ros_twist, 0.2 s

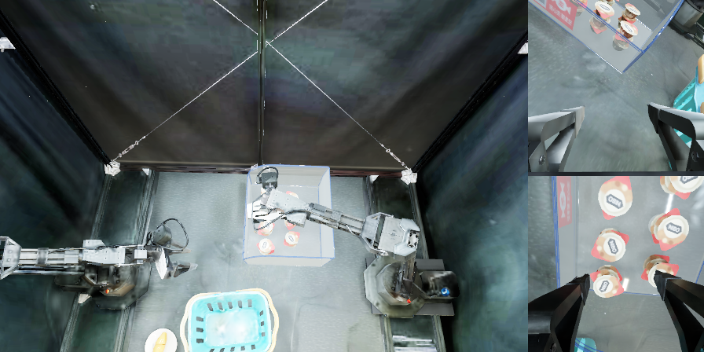R 177 -40 160, 16 1 -99, 14 -99 1, 62. L 49 214 115, 15 -83 -53, -79 -42 43, 62. Camera -221 -13 1238, 46 0 -89, 3 -100 1

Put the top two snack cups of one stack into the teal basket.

right_twist: {linear: {x: 0.016, y: 0.021, z: -0.141}, angular: {x: -0.05, y: 0.03, z: -0.16}}
right_gripper: {position: 0.062}
left_twist: {linear: {x: 0.000, y: 0.000, z: 0.000}, angular: {x: 0.00, y: 0.00, z: 0.00}}
left_gripper: {position: 0.062}
